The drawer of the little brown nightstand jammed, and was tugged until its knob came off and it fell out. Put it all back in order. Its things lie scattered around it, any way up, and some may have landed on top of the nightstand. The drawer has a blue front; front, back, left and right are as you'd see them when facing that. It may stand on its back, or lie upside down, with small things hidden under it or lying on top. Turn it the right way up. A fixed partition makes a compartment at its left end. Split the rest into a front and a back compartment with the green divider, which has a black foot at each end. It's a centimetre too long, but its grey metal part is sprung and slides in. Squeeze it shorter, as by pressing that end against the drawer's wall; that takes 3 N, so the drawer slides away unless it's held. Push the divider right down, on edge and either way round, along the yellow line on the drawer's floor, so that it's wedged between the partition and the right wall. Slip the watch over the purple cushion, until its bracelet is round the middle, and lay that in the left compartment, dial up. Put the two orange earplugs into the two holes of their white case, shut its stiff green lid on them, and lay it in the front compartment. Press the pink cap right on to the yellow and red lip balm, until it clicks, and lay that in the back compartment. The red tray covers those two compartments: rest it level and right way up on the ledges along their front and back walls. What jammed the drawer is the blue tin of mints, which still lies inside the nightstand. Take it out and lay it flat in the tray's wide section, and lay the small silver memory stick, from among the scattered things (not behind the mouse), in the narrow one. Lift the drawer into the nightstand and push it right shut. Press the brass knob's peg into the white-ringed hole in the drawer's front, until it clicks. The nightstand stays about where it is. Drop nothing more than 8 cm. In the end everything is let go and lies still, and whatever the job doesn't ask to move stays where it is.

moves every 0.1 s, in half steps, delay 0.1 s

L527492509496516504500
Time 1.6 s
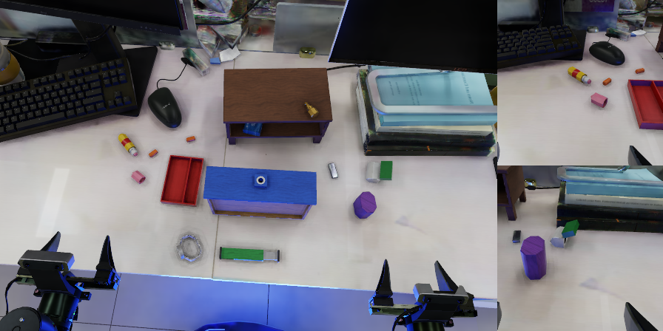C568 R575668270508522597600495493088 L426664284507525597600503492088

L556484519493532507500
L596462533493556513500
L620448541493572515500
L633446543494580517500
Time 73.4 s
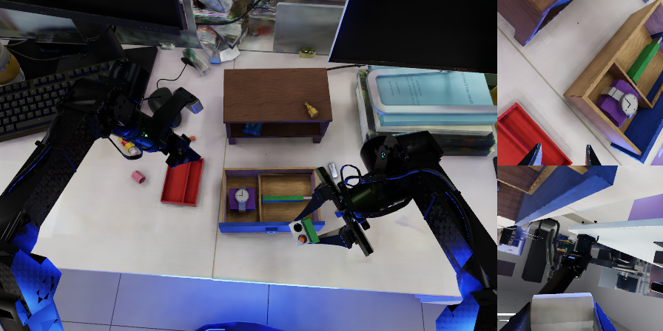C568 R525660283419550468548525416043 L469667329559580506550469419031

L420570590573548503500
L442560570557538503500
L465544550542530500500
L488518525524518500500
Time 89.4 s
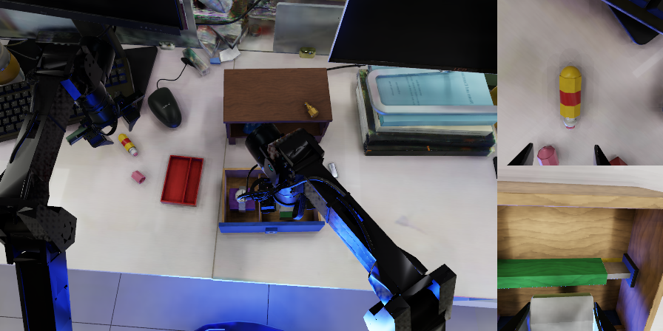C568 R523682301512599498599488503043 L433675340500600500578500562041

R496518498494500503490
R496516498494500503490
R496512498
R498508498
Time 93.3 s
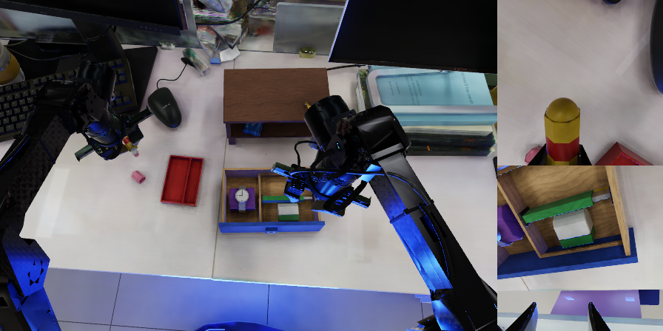C568 R526655295465593491586527456037 L442677333515596522589477540019

R462422526477554571500 L584446498570562477490
R452424547475548573500 L582442496573562481490
R444422564473544575500 L582442494575562483490
R426438567476532565500 L582446494577562485490
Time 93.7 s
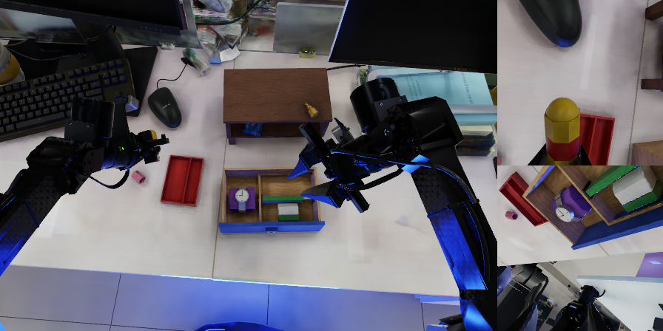C568 R519642303428569497548547426037 L457669329541578548590458491019

R411454561479522552500 L585446490579560486490
R427476533489510531500 L583446488581558488490
R453488513496502517500 L583444486583558490490
R478494502499500508500 L581446484588556492490
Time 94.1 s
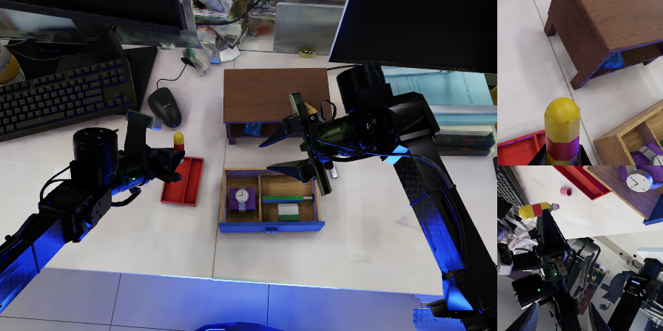C568 R507639311415553499531548418037 L472663324566549557575467442019

R490494501501500506500 L580446480590554493490
R494492501503498506500 L580450478592550493490
R496488498503498506500 L578454474592548493490
R496488498503498506500 L576452473596544493490
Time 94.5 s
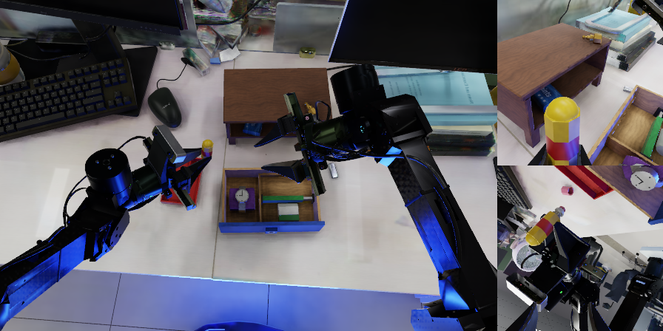C568 R506640311415553499530547417037 L486657319585517549549503413019

R496488498503498506500 L573448469598542493490
R496490498 L558454472580532492490
R498494498 L542460480562524494490
R500496498 L521474490536512497490
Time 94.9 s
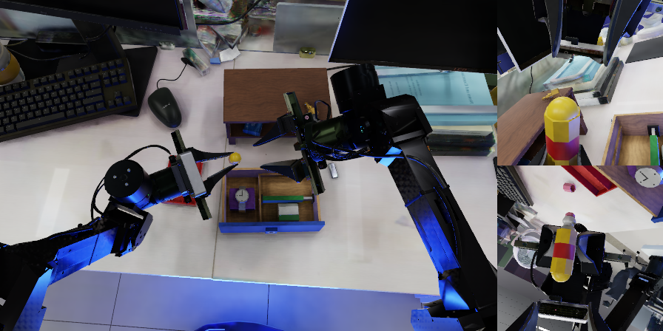C568 R506639311414551499530548418037 L498650315595494532531544415019

L508488497518504498490
L502494500508502499490
hold
hold
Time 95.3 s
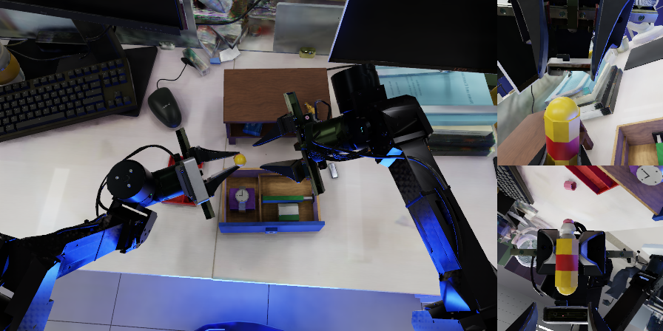C568 R506638311414551499530549418037 L499649314595492529529548417019

hold
hold
hold
hold
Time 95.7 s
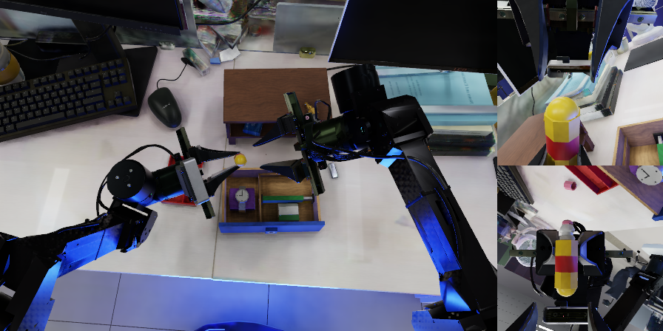C568 R506638311414551499530549418037 L499649314595492529529550418019

hold
hold
R488510503
R476518504498500500500
R466524505
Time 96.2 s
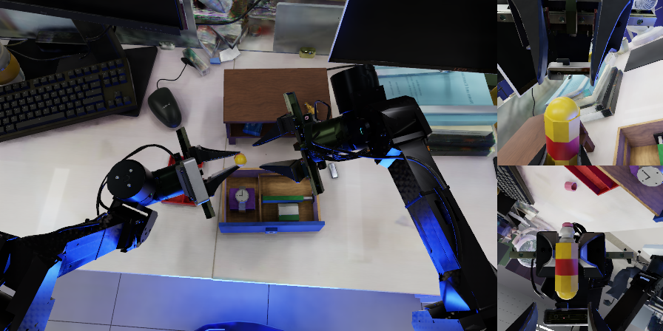C568 R503640311413550499529549418037 L499649314595491529529550418019

R462530504
R473528507
R483522508
R491516507
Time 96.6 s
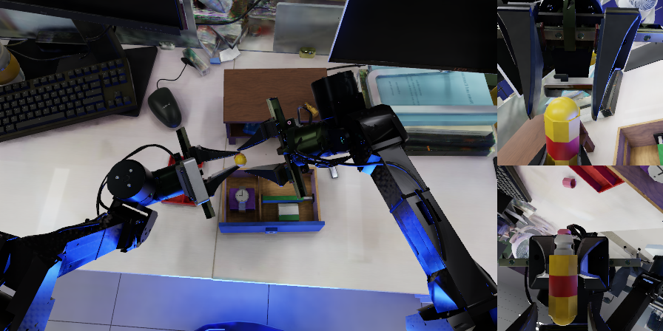C568 R498642311413549498529549418037 L499649314595491529529550418019

R499514508
R501512506500502496464
R501512506500502496464
R501512506500502496479
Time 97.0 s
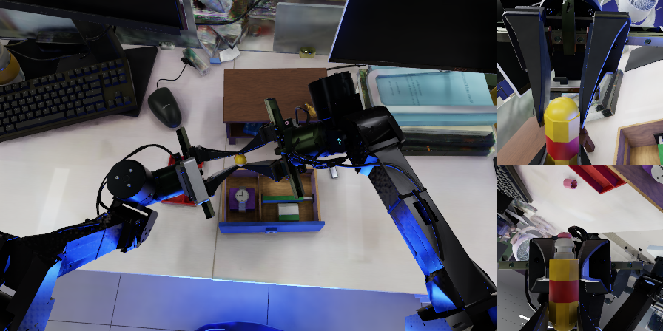C568 R498642311413549498529549418020 L499648314595491529529550418019

R501512506500502496482
R501510506500502496482
R501508506500502496482
R502508504
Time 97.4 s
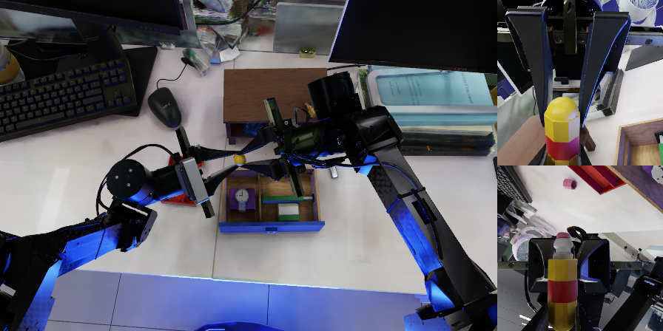C568 R498643311413549498529548418020 L499649315595491529529550418019

R502508504
R502506504
R502506504
R502506502
R502506502
R502506504
R502504502
R502504502 L502498498500500498514
R502504502 L502498498502500498513
L500498498502500500510
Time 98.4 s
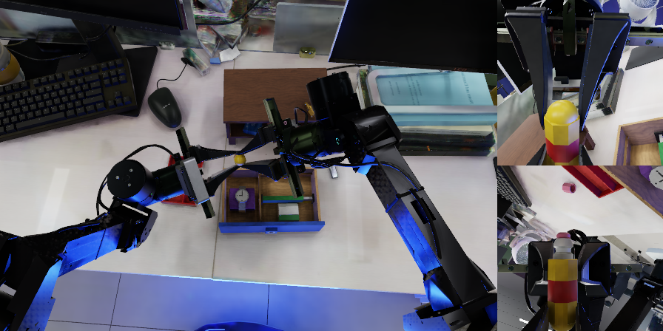C568 R499646313416555501530547417020 L500648313596490527528551419030

R491480491499494510490 L493506509
R491478491499494510490 L495508509
R493482491499496508490 L495504507
R497490492499498506490 L496502504
